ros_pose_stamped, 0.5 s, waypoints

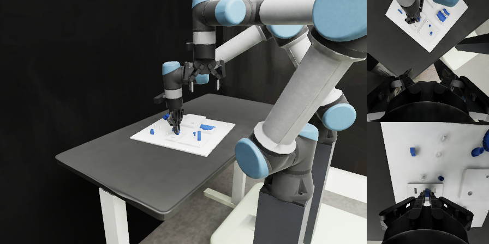R 538 138 45, -5 -6 -100, 15 -99 6, 11. L 326 254 288, -4 1 -100, -67 -74 2, 85. Camera -154 1055 527, 54 -76 -37, -81 -58 0
right_pose: {position: {x: 0.5385, y: 0.1379, z: 0.0449}, orientation: {x: 0.996, y: 0.074, z: -0.028, w: 0.030}}
right_gripper: {position: 0.0109}
left_pose: {position: {x: 0.3261, y: 0.2540, z: 0.2877}, orientation: {x: 0.933, y: -0.359, z: -0.021, w: 0.004}}
left_gripper: {position: 0.0849}

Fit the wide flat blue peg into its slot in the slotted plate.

right_pose: {position: {x: 0.5392, y: 0.1385, z: 0.0394}, orientation: {x: 0.996, y: 0.075, z: -0.028, w: 0.030}}
right_gripper: {position: 0.0000}
